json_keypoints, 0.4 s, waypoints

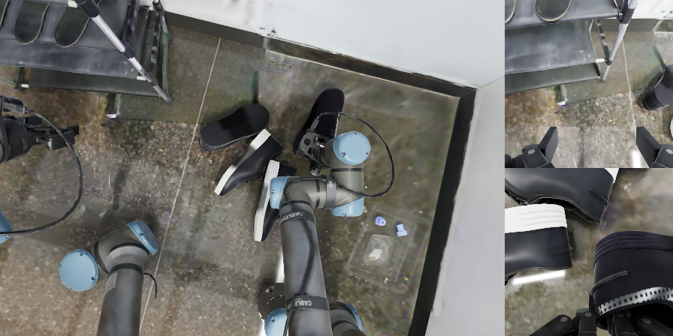R 512 -273 120, 4 10 -99, 98 -18 2, 13. L 374 359 422, 47 -2 -88, 1 -100 3, 88. Camera 336 -112 1079, 9 3 -100, 27 -96 0
{"right": {"points": [507.5, -284.4, 239.5, 495.7, -269.7, 119.8, 528.4, -275.7, 120.5]}, "left": {"points": [317.7, 361.9, 528.4, 374.4, 305.2, 424.1, 373.6, 412.7, 420.8]}}

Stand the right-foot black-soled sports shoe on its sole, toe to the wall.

{"right": {"points": [525.3, -254.6, 243.0, 517.0, -254.8, 122.9, 537.2, -257.9, 123.2]}}
